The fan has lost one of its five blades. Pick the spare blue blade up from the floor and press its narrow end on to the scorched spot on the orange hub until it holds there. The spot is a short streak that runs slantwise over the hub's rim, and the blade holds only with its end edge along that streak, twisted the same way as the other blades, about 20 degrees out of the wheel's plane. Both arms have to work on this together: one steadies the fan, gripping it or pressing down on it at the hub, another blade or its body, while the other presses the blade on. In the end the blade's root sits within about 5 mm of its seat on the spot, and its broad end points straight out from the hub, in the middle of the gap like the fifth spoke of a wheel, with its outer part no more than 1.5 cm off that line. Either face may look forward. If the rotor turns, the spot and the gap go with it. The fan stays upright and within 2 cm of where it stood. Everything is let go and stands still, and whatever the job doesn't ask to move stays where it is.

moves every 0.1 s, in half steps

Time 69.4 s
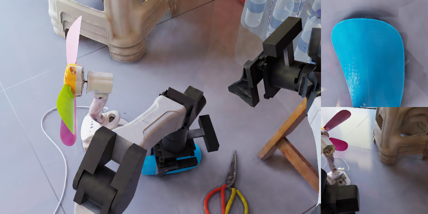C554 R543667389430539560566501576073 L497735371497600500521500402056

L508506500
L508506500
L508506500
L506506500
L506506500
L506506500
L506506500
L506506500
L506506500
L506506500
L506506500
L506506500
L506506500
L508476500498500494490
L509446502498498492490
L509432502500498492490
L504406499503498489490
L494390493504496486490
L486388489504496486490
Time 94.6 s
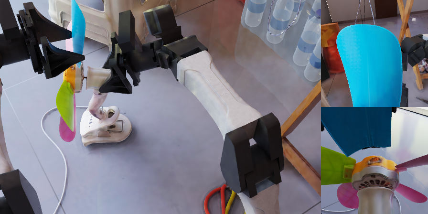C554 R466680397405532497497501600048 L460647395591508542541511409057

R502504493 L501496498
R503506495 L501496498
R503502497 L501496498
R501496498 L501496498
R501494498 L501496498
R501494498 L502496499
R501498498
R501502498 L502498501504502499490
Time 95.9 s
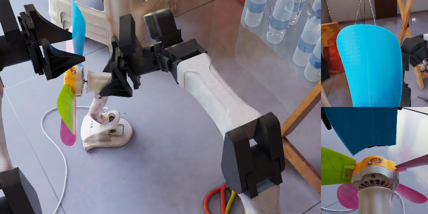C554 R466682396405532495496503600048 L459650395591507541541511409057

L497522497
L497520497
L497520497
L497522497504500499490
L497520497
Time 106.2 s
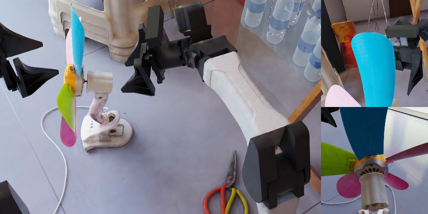C554 R480675397405532506506501600074 L445650389585506553552515416074

R498504501
R498504501 L500496500
R498504501 L500496500
L500496500
L500496500
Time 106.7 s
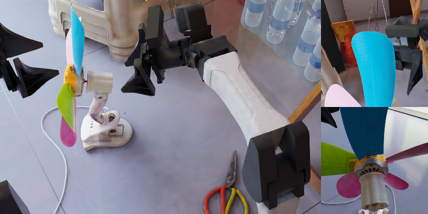C554 R480675397405532506506500600074 L445651389585506553552515416074

L500496500
L500496500
L500496500
L500496500
L500496500
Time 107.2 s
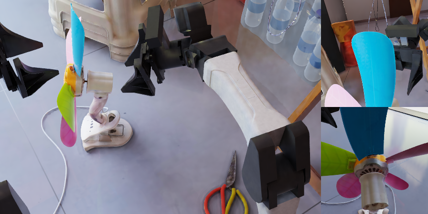C554 R480675397405532506506500600074 L445651389585506553552515416074

hold
hold
hold
hold
hold
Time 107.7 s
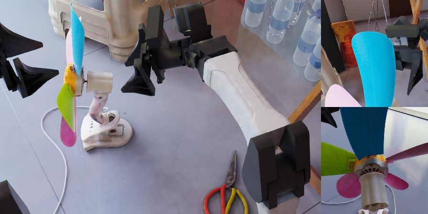C554 R480675397405532506506500600074 L445651389585506553552515416074

done
